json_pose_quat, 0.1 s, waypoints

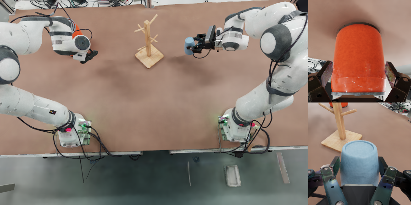R 493 -257 157, 34 84 -42, 93 -37 0, 69. L 486 483 166, 51 43 -75, -64 77 0, 84. Camera -248 -16 1137, 32 1 -95, -3 -100 -2
{"right": {"position": [0.493, -0.257, 0.157], "rotation": [0.303, -0.697, -0.472, -0.447], "gripper": 0.069}, "left": {"position": [0.486, 0.483, 0.166], "rotation": [0.333, -0.318, 0.879, 0.122], "gripper": 0.084}}

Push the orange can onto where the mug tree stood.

{"right": {"position": [0.495, -0.187, 0.142], "rotation": [0.361, -0.645, -0.495, -0.457], "gripper": 0.028}, "left": {"position": [0.485, 0.484, 0.166], "rotation": [0.335, -0.319, 0.878, 0.122], "gripper": 0.083}}
